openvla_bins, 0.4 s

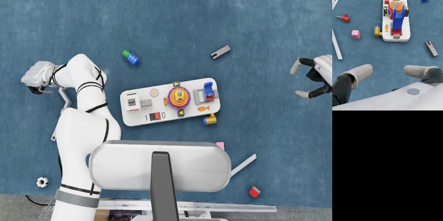R 347 -75 923, -71 22 67, -16 -98 14, 45, tips -3 89 132, -15 127 153, -14 79 81, -30 80 71, -46 83 61. L -330 -79 1059, 26 16 95, -90 -33 30, 33, tips 0 89 126, 20 119 147, 18 80 82, 34 81 71, 54 79 71. Camera 1120, 0 -15 -99

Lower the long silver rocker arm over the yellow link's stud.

128 128 128 128 128 128 133 128 128 128 128 128 128 128 128 128 128 128 128 128 128 128 132 155 141 127 128 128 80 128 128 128 128 128 128 128 128 128 128 128 128 128 128 128
